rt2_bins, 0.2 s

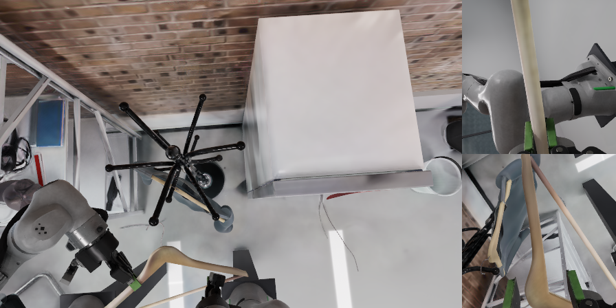R 175 -199 1629, 14 11 -98, -94 32 -10, 47. L 178 7 1523, -80 -52 -32, 20 27 -94, 13. Camera 380 -268 2419, 15 -1 -99, -7 -100 0

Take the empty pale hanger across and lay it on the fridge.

0 128 128 128 128 128 128 119 125 124 144 124 125 126 255
